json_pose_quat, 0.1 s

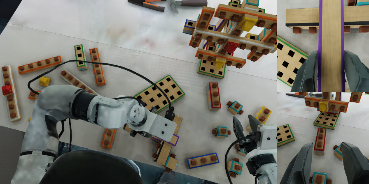R 296 -278 143, 90 29 -31, 30 -95 -1, 39. L 222 -43 91, 2 -40 -92, -97 21 -11, 31. Camera 90 -33 687, 37 9 -92, 24 -97 0
{"right": {"position": [0.296, -0.278, 0.143], "rotation": [0.093, -0.802, -0.122, -0.578], "gripper": 0.039}, "left": {"position": [0.222, -0.043, 0.091], "rotation": [0.119, 0.607, -0.768, 0.166], "gripper": 0.031}}

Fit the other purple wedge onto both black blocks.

{"right": {"position": [0.296, -0.279, 0.143], "rotation": [0.093, -0.801, -0.122, -0.578]}, "left": {"position": [0.224, -0.037, 0.091], "rotation": [0.123, 0.608, -0.766, 0.167], "gripper": 0.000}}
